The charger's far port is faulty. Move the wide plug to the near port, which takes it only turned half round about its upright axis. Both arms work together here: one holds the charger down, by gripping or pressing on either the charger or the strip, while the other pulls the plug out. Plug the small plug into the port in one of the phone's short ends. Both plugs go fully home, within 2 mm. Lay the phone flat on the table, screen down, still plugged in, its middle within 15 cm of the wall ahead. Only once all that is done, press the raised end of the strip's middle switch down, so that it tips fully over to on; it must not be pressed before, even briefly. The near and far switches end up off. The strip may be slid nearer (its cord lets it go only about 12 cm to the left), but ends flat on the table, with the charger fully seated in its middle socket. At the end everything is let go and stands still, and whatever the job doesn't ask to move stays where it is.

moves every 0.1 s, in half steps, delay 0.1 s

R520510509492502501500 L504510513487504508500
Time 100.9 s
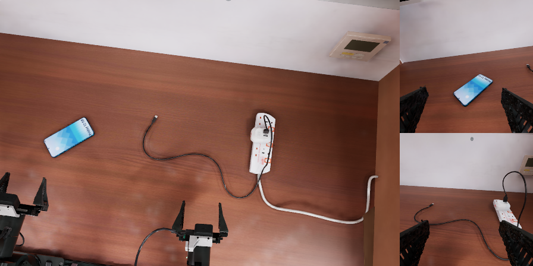C575 R504697256507510599600497493088 L385699274514511598597517484088

R540522517482502503500 L507518525474506515500
R551532521474500505500 L511526539460510523500
R541524523476494504500 L514502546463514529500
R536502528482490501500 L516490556463520533500
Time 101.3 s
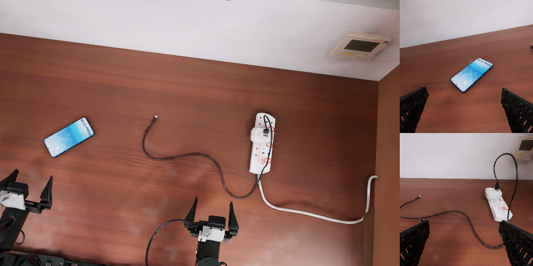C575 R513705258514523596599499486088 L386708277514534593596520478088

R538494532484488501500 L518492564460522536500
R549500534482490499500 L518502568452526537500
R555502537480492500500 L521504573450528537500
R562504542479492498500 L522502579451532535500
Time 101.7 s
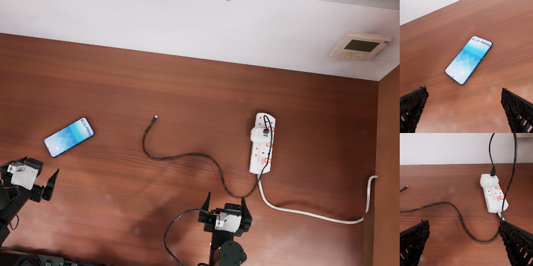C575 R522711261514540591599502485088 L387714285513567573588526461088

R569504545479494498500 L523506581453534533500
R573506544477494498500 L523502585454538528500
R574510542477496498500 L523508585452540527500
R572504540481496495500 L523508583456540524500
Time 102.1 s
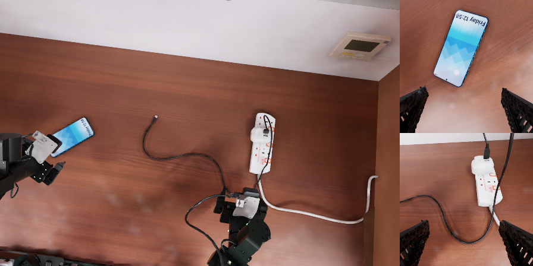C575 R533717266512557581599504483088 L389720293509592539577518439088

R568504537483496495500 L523510581461538519500
R561502532485498495500 L519508572468534516500
R558502530487500494500 L516508564474530513500
R551498525489500494500 L513504552482524511500
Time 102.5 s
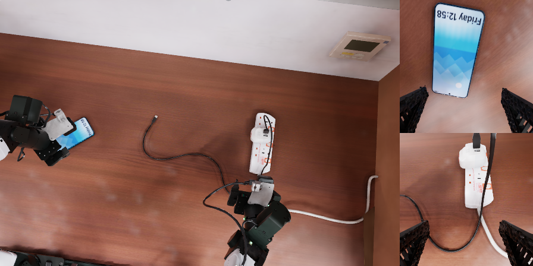C575 R542721271509567573599504484088 L392724302505600508564503423088

R546498520491500494500 L512504547489520508500
R538494518495500493500 L511500537495516507500
R531492515497500492500 L509500529497512505500
R522490510499500494500 L508496521501508504500
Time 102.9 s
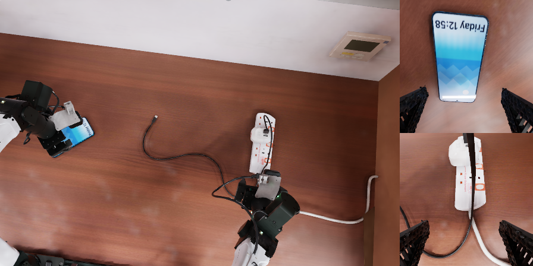C575 R547723273509572569599503484088 L393726307501600498558498418088

R520488509 L507496519502506502500
R518486509 L505496515502506502500
R516486509 L505496515504506501500
R516486509 L507498515502506502500
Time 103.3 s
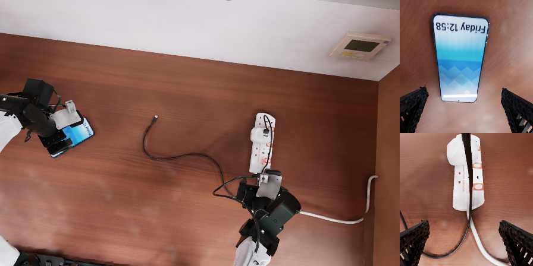C575 R548723273510573568599502484088 L393726307500600497557498418088

R516486509 L506498513
R516486509 L507498515
R516486509 L507498515
R516486509 L507498515
R512490508 L507498515
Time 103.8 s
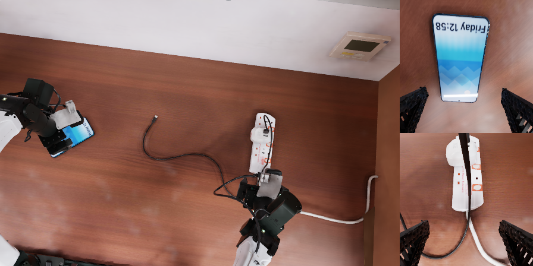C575 R548723273510572568599502484088 L393726307500600497556498417088

R507496505 L507498515
R502498502 L507498515
L507496515
R502498502 L507496515
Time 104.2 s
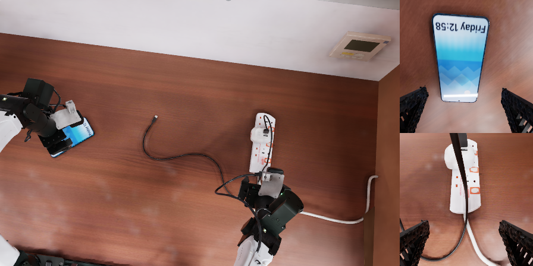C575 R549722274511572568599501484088 L393726308500600497556498417088

R502498502 L506498511
L504498509
L503500508
R502498502 L503500506
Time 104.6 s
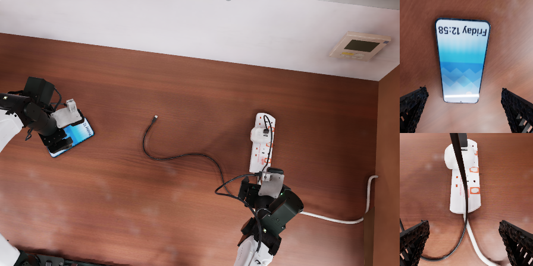C575 R549722274511572568599501484088 L393726309500600498555498417088

L503500506
L503500504
L503500506
L503500506
L503500506
L503498506
L503498506
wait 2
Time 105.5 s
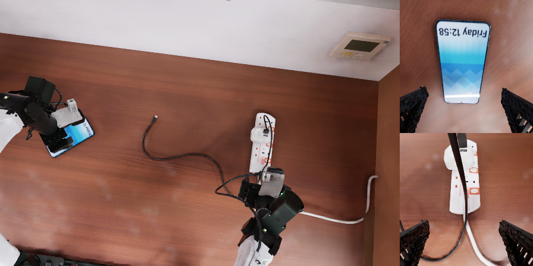C575 R549722274511572569599501484088 L393726309500600498555499417088

hold
hold
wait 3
R504528520 L494524501
R507556539 L491548504500502500500
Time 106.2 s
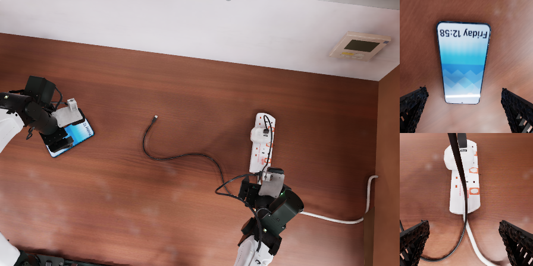C575 R550722274511571569599500484088 L394726309500600498555499416088

R502572546 L489560498
R492568544497500505500 L487564482492500501500
R493546542 L488558478492500501500
R494534536 L489550482494500501500
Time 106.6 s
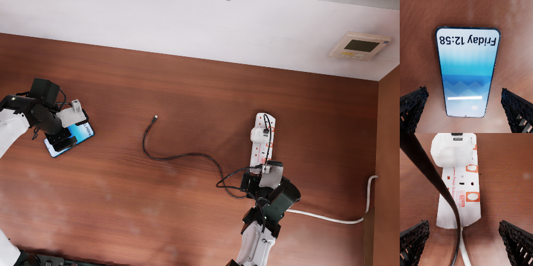C575 R553733281512571569599499484088 L394732312500600501553500415088

R492524526 L489542482494498501500
R489516520 L488540480494498501500
R488508512 L488534480494498501500
R488504510 L489528482494498501500
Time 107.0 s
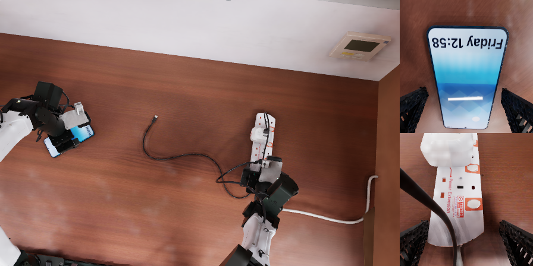C575 R553736284512572569599499483088 L394736311500600501553501415088

R487502508 L489524482494498501500
R487502508 L491520481494498501500
R487502506 L491518481494498501500
R487504506 L489518482494498501500
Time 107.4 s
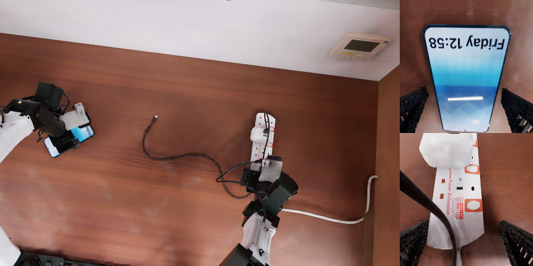C575 R553737285513572569599499483088 L394737311500600501552501415088

R487504506 L489518482494498501500
R487504506 L489518482494498501500
R487502506 L489518482494498501500
R487502506 L489518482494498501500
R487502506 L494514487
R487502506 L495508493
R487504506 L495508493
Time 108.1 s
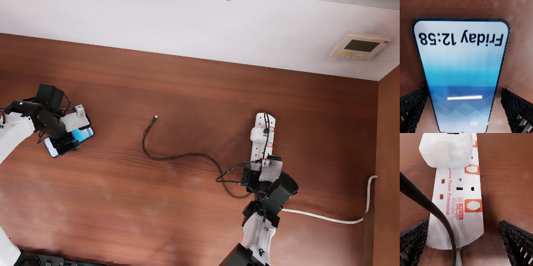C575 R553737285513571569599499483088 L394738310500600499552500415088

R489504504 L495508493
R492502501 L495508493
R494502501 L495508493
R494502501 L495508493
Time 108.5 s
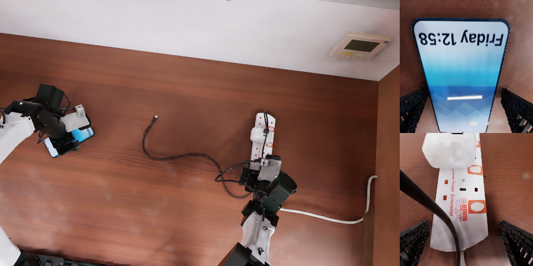C575 R552737285512572569599500483088 L394738310500600499552500415088

R494502501 L495508493
R494502501 L495508493
R494502501 L495508493
R496502501 L495508493
L495508493
L495508493
L495508493
L495508493
R496502499498500502466 L495508493498498498460
R498502500500500500466 L495508493498498498460
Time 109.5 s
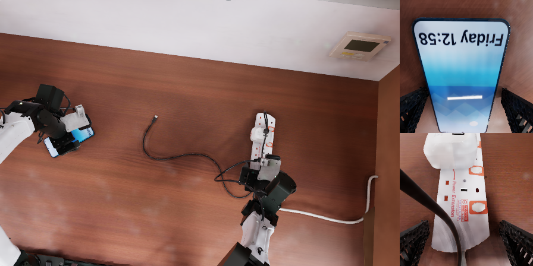C575 R552737286512572569599500483079 L393738310499600500552500415082

R498502498500500500484 L494508491496498499460
R500502498498502500492 L494508491496498499460
R500502498498502500491 L494508491496498499460
R502502498498502500491 L494508491
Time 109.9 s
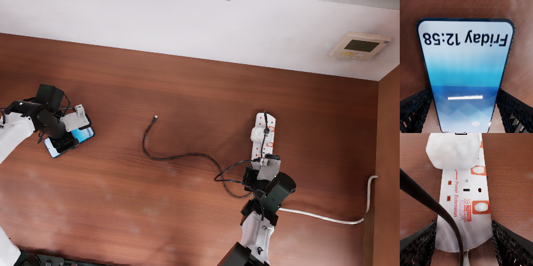C575 R552737286511572569599500484063 L393738310499600500552500415076

R479502473500498500490 L501478492496504499490
R457502451500496500490 L507448493496510501490
R436504426498492500490 L522430496498534500490
R424504416496488503490 L541418513508554497490
R427504422498486500490 L556426529517572493490
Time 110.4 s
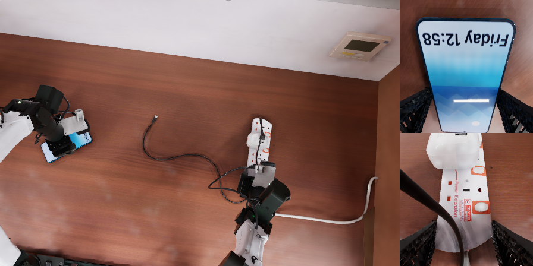C575 R547737279512571569599500483063 L392736305498600491546493412076

R430504427498486500490 L570436526519584493490
R438504438500486502490 L572446518517592493490
R446504447500486502490 L572446516515594491490
R456504461500488502490 L570446516515594491490
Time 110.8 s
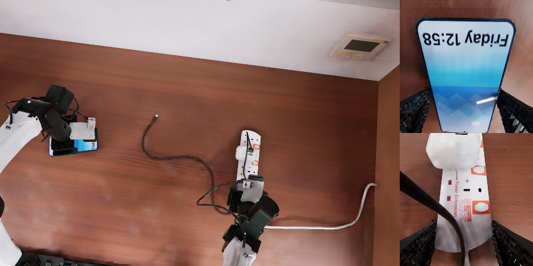C575 R539737270510572569599499486063 L400734304497600491508492401076

R464504468500488502490 L570448516515594491490
R471504477500490502525 L572450516515596491490
R474502482500490502525 L572452514515596491490
R479502485501492504516 L567466512515590491490
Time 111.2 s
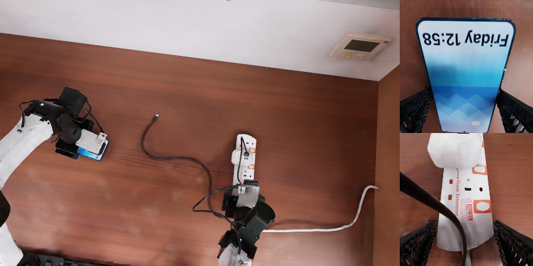C575 R536737267509572569599499489079 L408733303497600492463492407076

R483500487500494502500 L563482513513584492490
R483500487500494502500 L551496513511562492490
R483500487500494502500 L539510511509546494490
R486500488500494502500 L526516508506528497490
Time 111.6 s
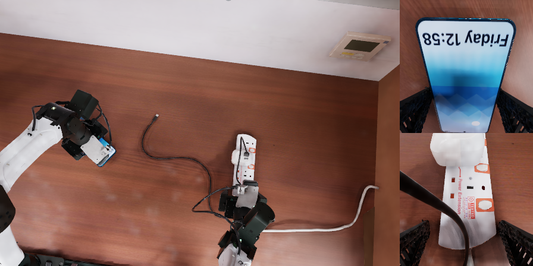C575 R535737266508572569599500489087 L415734304497600496432495427076

R486500488500494502500 L518516501504516497490
R486500488500494502500 L518512501504510497490
R486500488502494502500 L519506503504506497490
R486498488502494502500 L518504501502506498490
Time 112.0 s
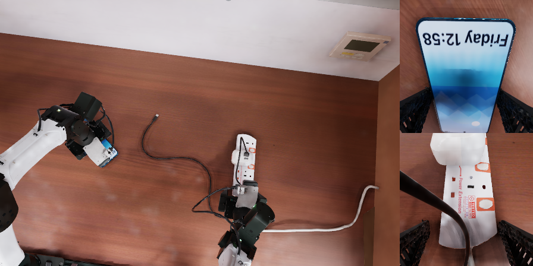C575 R535737266507572569599500489087 L416738304497600497427496432076

R486500488 L518506497
R486500488 L518506497
R488500488 L517504495
R488500488 L517504495
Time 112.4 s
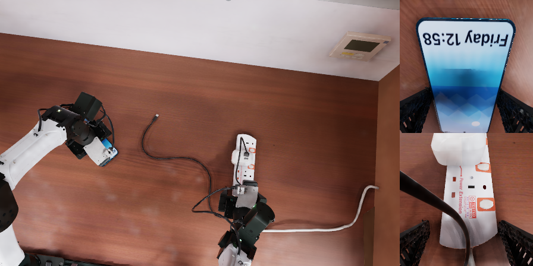C575 R535737266507572569599500490087 L416738305497600498426497433076

R488500488 L517504495
R488500488 L517504495
R488500488 L517504495
R486500488 L517504495
R486500488 L517504495
R490498492 L517504495
R493498493 L515504495
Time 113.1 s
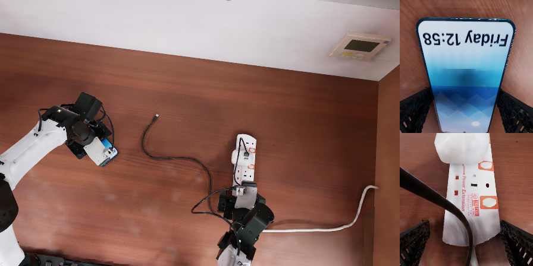C575 R534737266506572569600500491087 L416738305497600499426497433075

R493498493 L515504495
R493498493 L515504495
R493498493 L515504495
R493498493 L515504495
R495498495 L515504495
R497500496 L515504495
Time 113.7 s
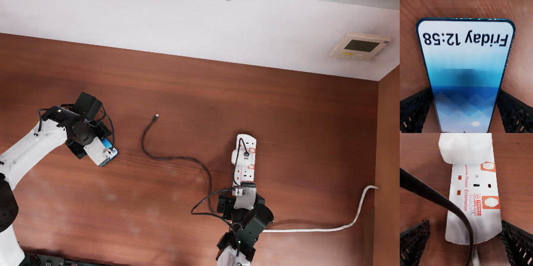C575 R533737266505572570600500492087 L416738305497600499426497433075

R497502496 L515504495
R497502496 L515504495
R497502496 L515504495
R497502496 L515504495
R497502496 L515504495
R497502496 L513504494
R497502496 L513504496
L513504494
L513504494
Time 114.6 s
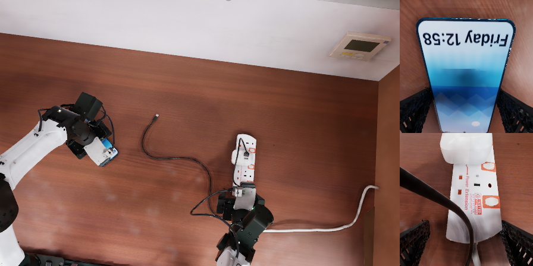C575 R533737265505571570600500492087 L416738305497600499426497433075

L513504494
L513504494
R502472477494506501500 L509502496500502498514
R506440456490510502500 L504500499500500498514
R528408454489520498490 L504466497500500498512
R558388469493530493490 L502432498
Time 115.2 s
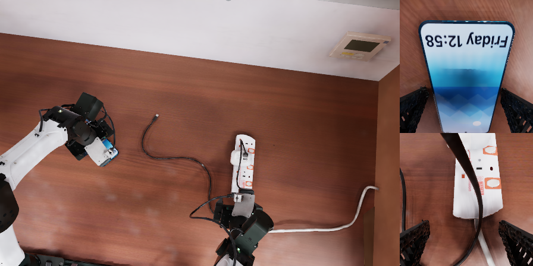C575 R530734257502578563599506489085 L416738305497600499425497434087

R598400493486548492481 L525400502498494490500
R625424506477566496485 L552372517503490481500
R641452515470580503476 L599384521499478462500
R645472515465588508482 L634414513493466448500
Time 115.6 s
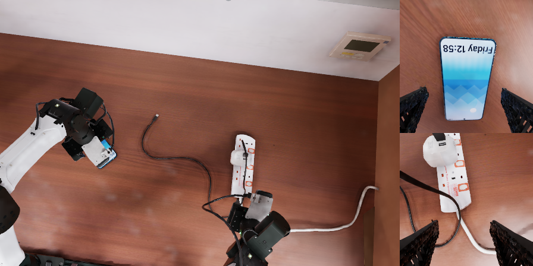C575 R540720255512584553595506469059 L420728302500600491425494434087

R637480526465592510481 L656446499481460440500
R627482538467592510489 L664458485471456438500
R603484563473592511487 L666452483468454435500
R578486586478590512491 L669442488468452433500
